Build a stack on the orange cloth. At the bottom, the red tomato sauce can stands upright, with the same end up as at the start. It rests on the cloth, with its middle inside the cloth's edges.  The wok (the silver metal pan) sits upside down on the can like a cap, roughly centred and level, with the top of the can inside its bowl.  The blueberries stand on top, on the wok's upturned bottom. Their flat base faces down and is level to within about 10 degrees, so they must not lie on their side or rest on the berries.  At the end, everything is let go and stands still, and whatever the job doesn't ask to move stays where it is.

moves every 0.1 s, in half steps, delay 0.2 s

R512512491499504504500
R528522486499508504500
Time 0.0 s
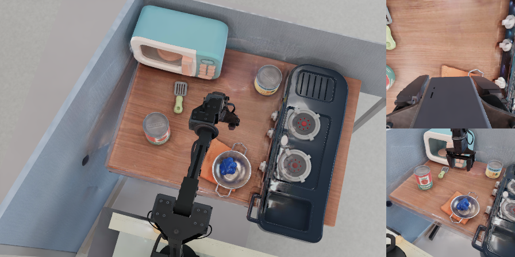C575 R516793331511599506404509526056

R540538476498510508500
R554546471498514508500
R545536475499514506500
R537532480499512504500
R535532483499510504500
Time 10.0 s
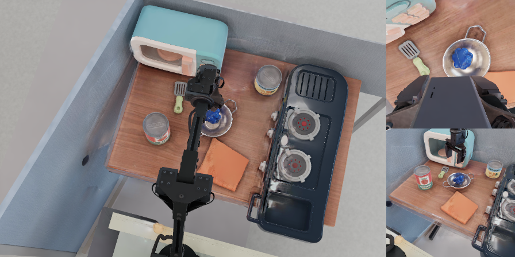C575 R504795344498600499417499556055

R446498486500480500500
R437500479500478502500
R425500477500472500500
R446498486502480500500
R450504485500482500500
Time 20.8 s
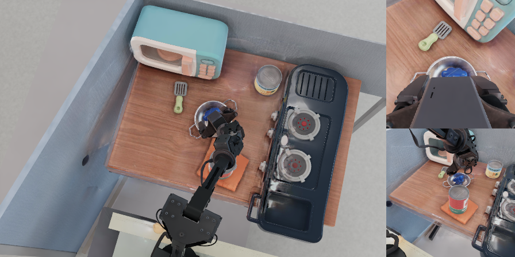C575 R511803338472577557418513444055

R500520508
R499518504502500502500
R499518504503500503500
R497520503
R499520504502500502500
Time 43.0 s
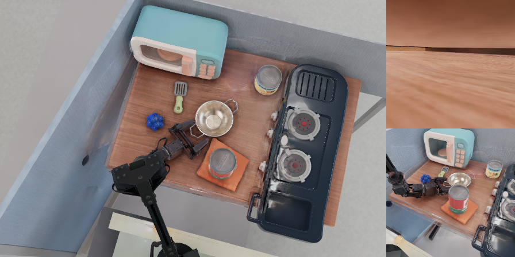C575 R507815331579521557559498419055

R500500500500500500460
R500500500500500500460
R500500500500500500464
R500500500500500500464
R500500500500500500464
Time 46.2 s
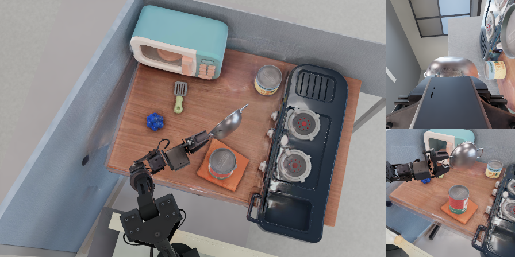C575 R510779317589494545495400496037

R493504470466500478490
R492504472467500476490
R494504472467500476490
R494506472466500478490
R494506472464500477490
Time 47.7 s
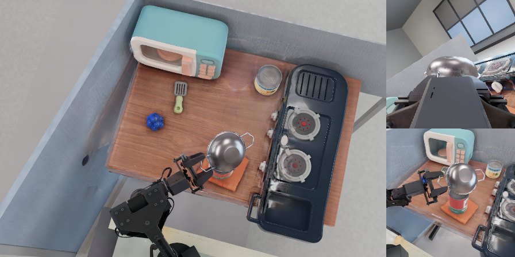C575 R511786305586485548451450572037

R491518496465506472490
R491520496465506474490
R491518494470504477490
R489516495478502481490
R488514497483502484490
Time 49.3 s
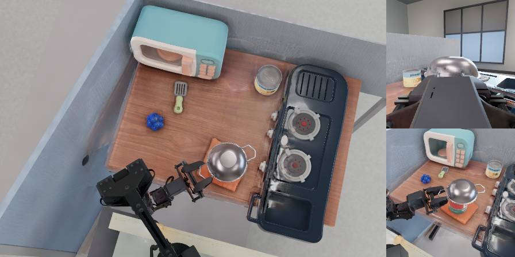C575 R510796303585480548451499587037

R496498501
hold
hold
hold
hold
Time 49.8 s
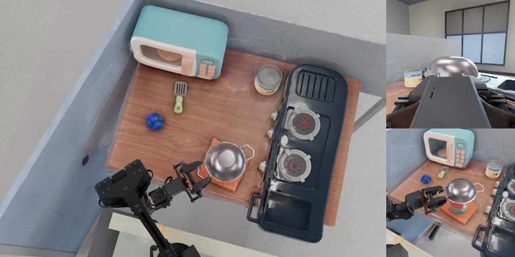C575 R510796303585479549450500587037

R498504502
R495508503
R495510505
R493512505
R495510505
R495512503
R497514503
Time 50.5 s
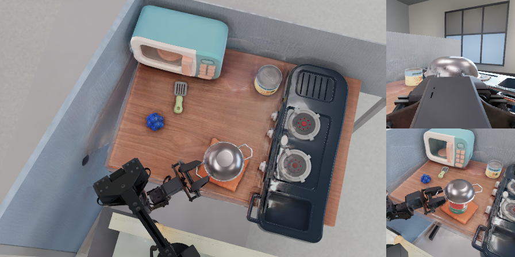C575 R508798304585478548451500587037

R498512502
R500512502
R500514500
R500512500
R500512500
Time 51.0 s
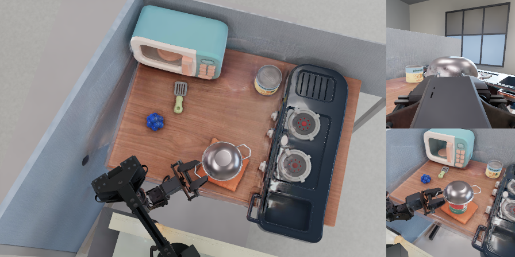C575 R508800305585478549451502587037

R500514500
R500514500
R500514500
R500510500
R500506500
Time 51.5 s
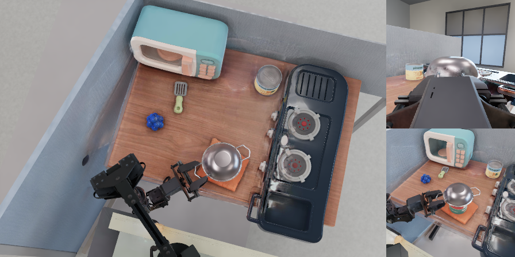C575 R508802305585478548451503587037

hold
hold
R500502500502498502520
R500502500502500502520
R500502502502500502517
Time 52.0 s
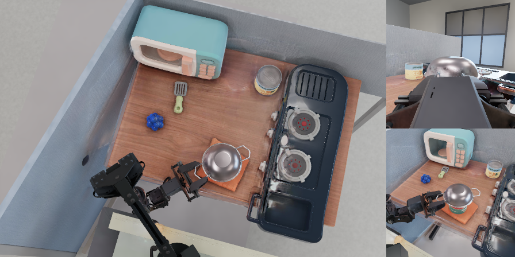C575 R508803305585478548451502587037

hold
hold
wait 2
R496486499
R492472498503500505500
R484466496509502512500
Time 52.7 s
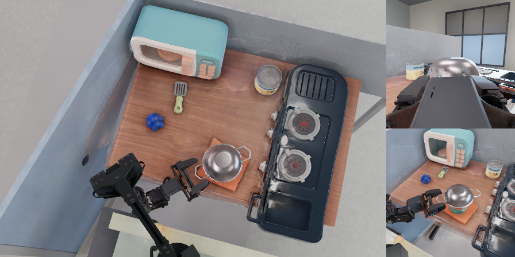C575 R508803305585478548451501587055

R478464497514502518500
R474474496519504525500
R472482496524504530500
R472486498523504534500
R471486500523504534500
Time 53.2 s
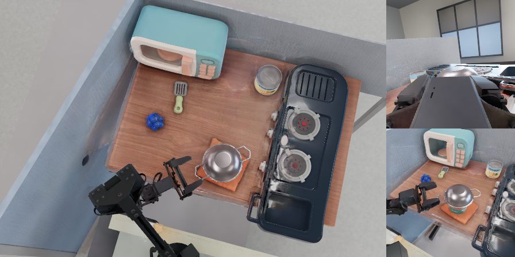C575 R504796304589483543454483587055

R473486500525506536500
R474488498525506536500
R477490503525508536500
R478494507523510536500
R483496511521516535500
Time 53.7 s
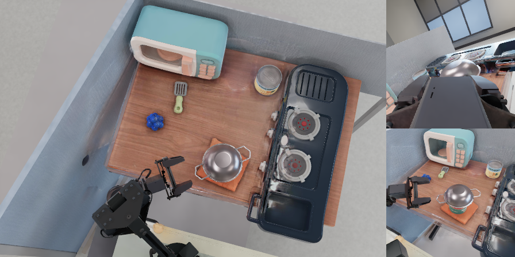C575 R498793302594502535470454584055

R489498514519518533500
R492500519520520531500
R497502520519524533500
R501500521519528533500
R503500521520528531500
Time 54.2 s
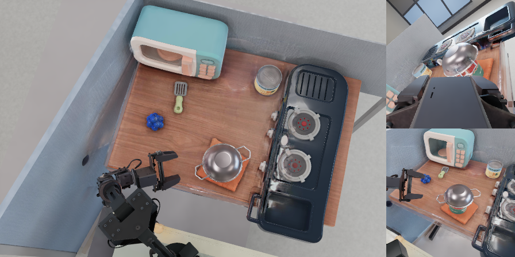C575 R493794305594520527492437577055

R503500523520528531500
R503500523518528531500
R504500526518528531500
R504500528520528531500
R504500528520530531500
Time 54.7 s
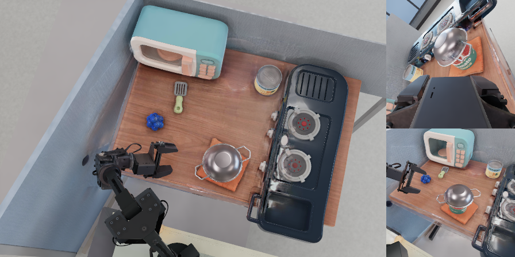C575 R491796310589544511527428564055

R502500527520530531500
R504500528520528531500
R504500530520528531500
R505498530518530529500
R503500531518530529500
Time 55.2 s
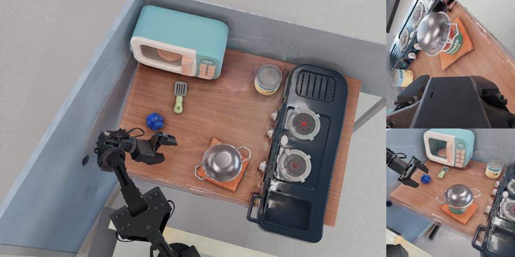C575 R488797315576565501558431545055

R503500533520528531500
R503500533518528531500
R505500534518530529500
R504500536518530529500
R505502534516530528500
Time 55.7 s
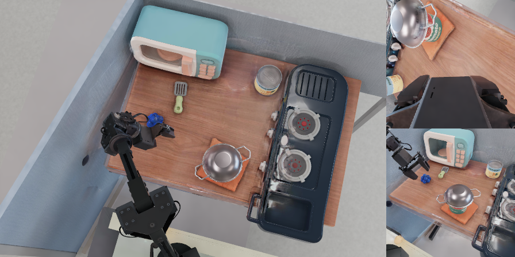C575 R484798322556583498581445520055

R504502536514530528500
R504506536514530528500
R506508536514532528500
R505516532510534529500
R505520530508534528500
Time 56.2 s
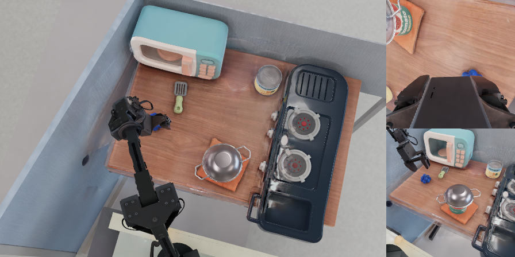C575 R480799329534594498594466494055

R504530526506534528500
R505532524504534526500
R513522515501522515500
R513520513502518511500
R509522512503518513500
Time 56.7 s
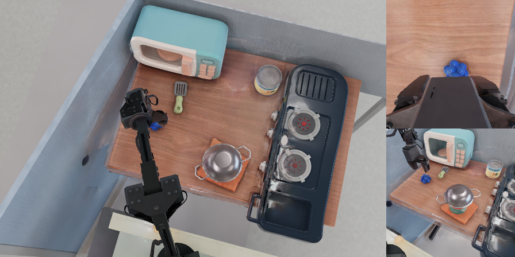C575 R476805334513599496595486472055

R509522512501518513500
R514516509500516508500
R517516508501512506500
R515514507501510504500
R515514507501510504500
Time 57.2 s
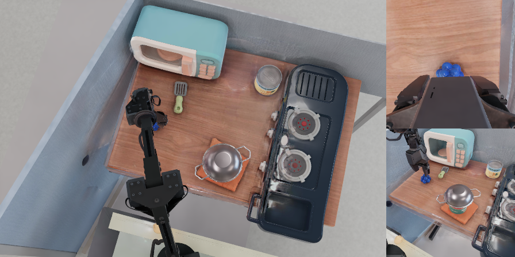C575 R475810335503600496593495462055

R513516505501510504500
R515514506502510502500
R516510504502508502500
R516504504502506502500
R518502504
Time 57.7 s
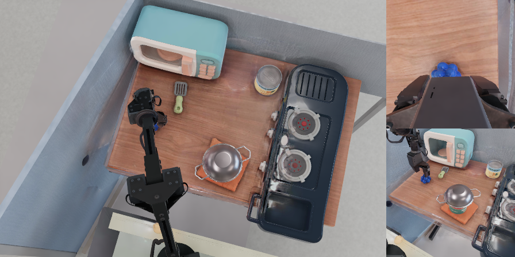C575 R474813336501600497591498459055

R518500504
R518500504
R516500504
R512500503
R506500501
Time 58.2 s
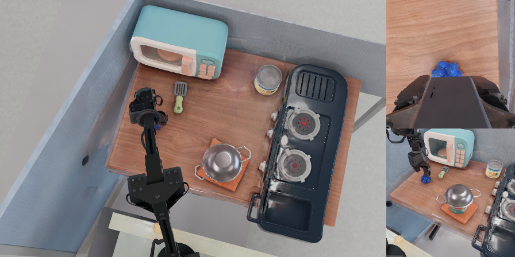C575 R475813337500600498591499458055

hold
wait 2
R500504498498514500500
R502508500498526500500
R500512500500532500500
R500514498498534500500
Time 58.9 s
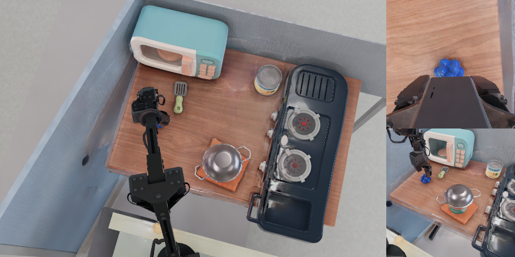C575 R476813337500600498586499449055

R500514498498536500500
R500514498498536500500
R500516498498536500500
R498516498498534500500
R500516498498520500500
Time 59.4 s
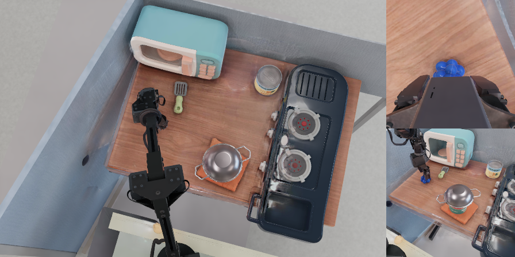C575 R475815338500600498568499426055

R500518498
R499518496
R499516496
R499516496
R499516496
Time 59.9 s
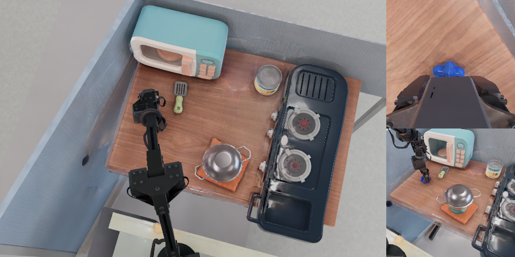C575 R475819338500600498559499419055

R499518496
R499514496
R499506496
R499504496
R499502496
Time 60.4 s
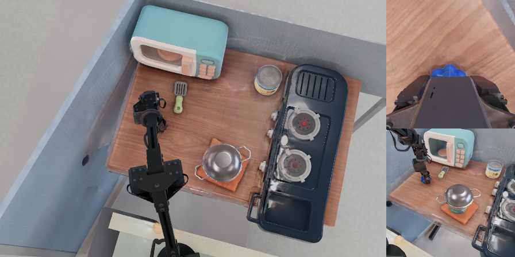C575 R475822338500600498558499419055

R499502496
R499502496
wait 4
R500502500500502500460
R500500500500500500460
R500500502500500500460
R500500500500500500460
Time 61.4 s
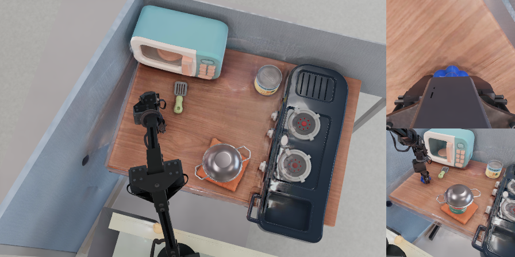C575 R476822337500600497557498418045

R500500500500500500460
R507472497500502500490
R514444493500506500490
R529420482500514500490
R547404474502520498490
R567410460502526498490
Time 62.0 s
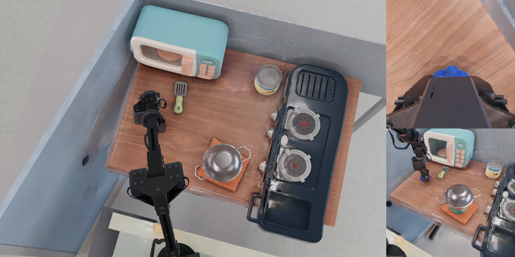C575 R476817336500600497556498417045

R579418452502532498490
R577436452502530498490
R569446458502524498490
R563454459500522498490
R541470472500516500490
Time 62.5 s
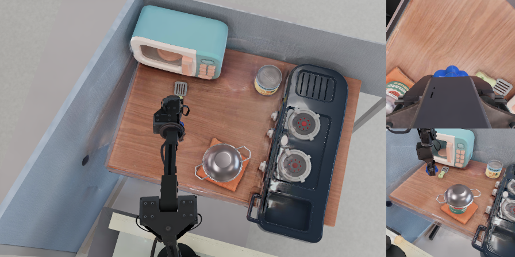C575 R490799327498600498537499407045

R544478469500516500490
R554480459498520498490
R564478453498524498490
R564484455500522500490
R556494460498518500490
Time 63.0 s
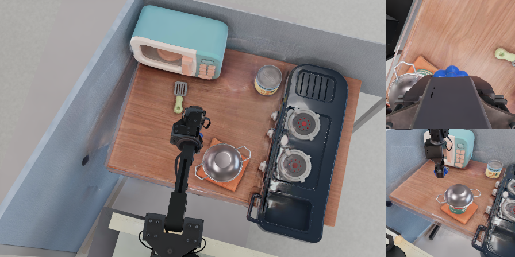C575 R503793318498600499520499402045

R547498464498518498490
R537500472498512498490
R530498478500508498490
R520496484
R517498488500504498490
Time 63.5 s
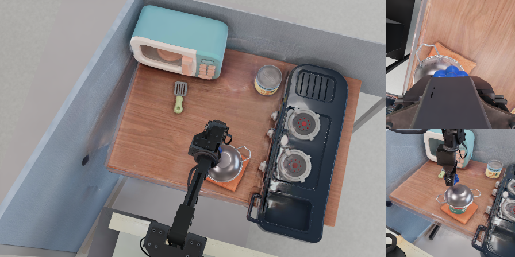C575 R512794311497600497505498400045

R517500488
R519500488500504498490
R517500489
R517500489500504498490
R517500489
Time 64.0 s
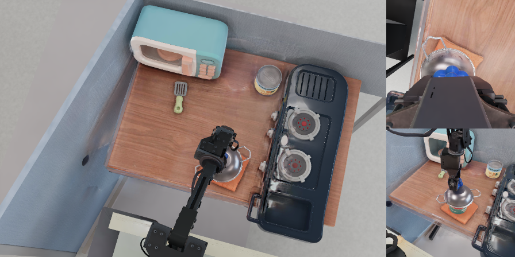C575 R515794309497600497501497400045

R514498493
R509498496
R507498497
R504496499
R504496499
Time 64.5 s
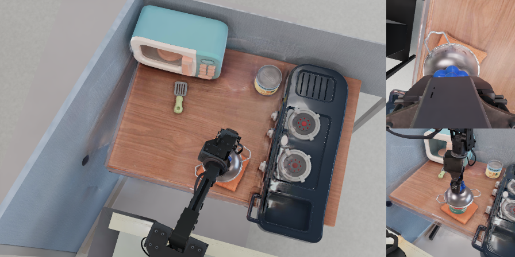C575 R517795307497600497500497400045

R504496499
R504496499
R504498499
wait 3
R502504500
R502510500
R502514500
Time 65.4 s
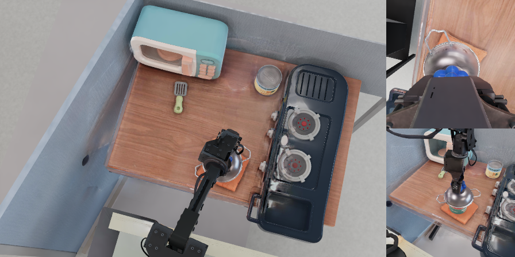C575 R517795307497600497500497400045

R502518498
R502512498
R500512498
R500514498
R500512498
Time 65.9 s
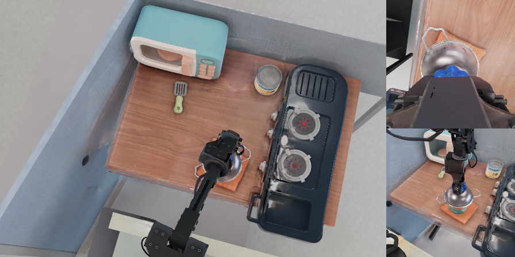C575 R518796308498600499500499400045

R500508498
R500506500
R500506500
R500504500
hold
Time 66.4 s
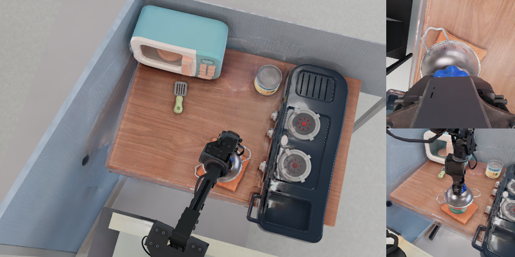C575 R518797308498600499500499400045

hold
hold
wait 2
R500500500500502500514
R500500500500502500512
R500500500500500500511
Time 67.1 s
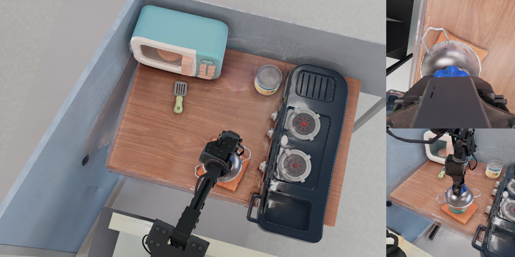C575 R518797307498600498500498400045

hold
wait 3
R500480500
R500462500
R498442500
R500430502
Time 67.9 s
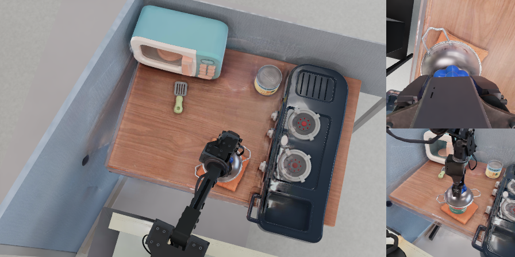C575 R518797306497600496500496400055

R501432504
R502440502
R500462500
R500482500
R498492498
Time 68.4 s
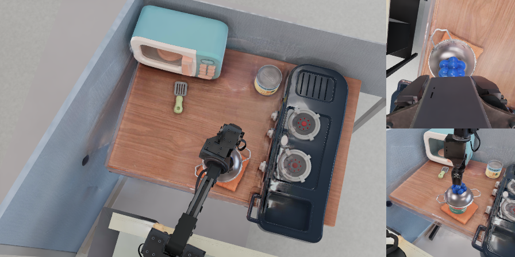C575 R518784307497600497501497400055

R498492498
R500494498
R500494498
R500494500
R498496500
hold
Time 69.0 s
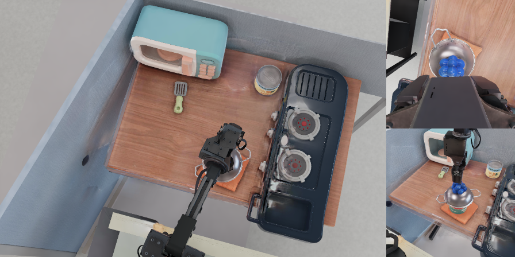C575 R518783307497600497501497400055

hold
hold
hold
hold
hold
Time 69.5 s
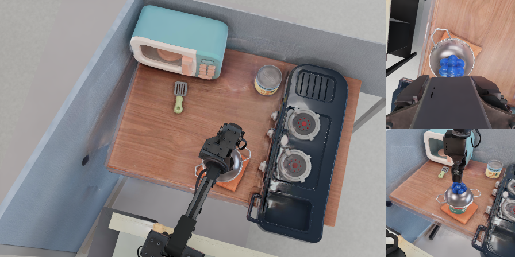C575 R518783307497600497501497400055

hold
hold
hold
hold
hold
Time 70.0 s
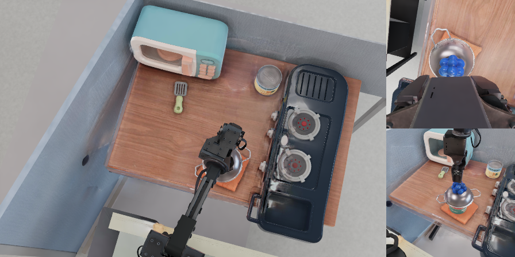C575 R518783307497600497501497400055

hold
hold
hold
